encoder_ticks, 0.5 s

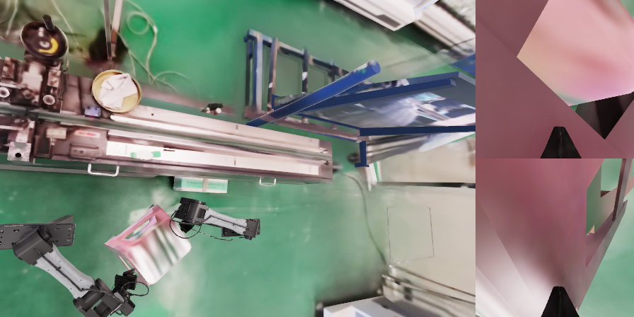R joints 73 186 57 42 -34 38, -38 -204 -342, -52 18 -83, 46 -76 -45, 0. L joints -138 196 125 -18 -37 46, -241 42 -362, 39 -47 -79, 15 88 -45, 0. Camera 122 209 1100, 18 -46 -87, 1 -88 47
2882,4170,2692,2521,1666,2480,0,480,4276,3475,1847,1622,2570,0

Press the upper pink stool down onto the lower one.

2914,4121,2679,2539,1595,2505,0,501,4305,3494,1844,1560,2558,0
